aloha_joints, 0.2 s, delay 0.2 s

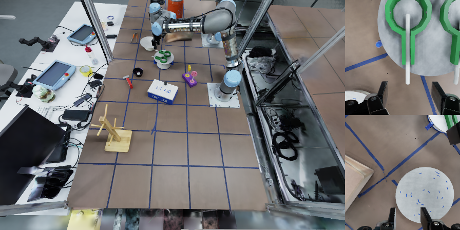R joints 92 -74 81 -97 -90 -139, 601 -217 261, -1 0 -100, 63 78 -1, 36. L joints -114 -122 -76 -72 90 176, 584 -28 148, 0 0 -100, 33 94 0, 62. Camera 467 1124 1014, -4 -47 -88, -100 -2 5
[-1.995, -2.121, -1.333, -1.256, 1.565, 3.077, 0.70, 1.610, -1.298, 1.415, -1.698, -1.568, -2.430, 0.42]

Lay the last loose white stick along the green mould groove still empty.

[-1.996, -2.099, -1.269, -1.345, 1.565, 3.076, 1.00, 1.610, -1.298, 1.415, -1.698, -1.568, -2.430, 0.41]
